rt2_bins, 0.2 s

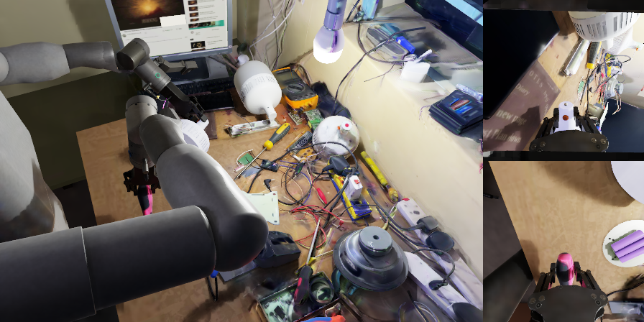R 231 89 93, -16 12 -98, 95 -24 -19, 34. L 459 261 63, 44 -62 -65, 42 -50 76, 27. Camera 207 -435 825, 30 53 -80, 87 -49 0

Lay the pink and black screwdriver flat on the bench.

0 120 131 112 124 127 141 255 128 128 128 128 128 128 254
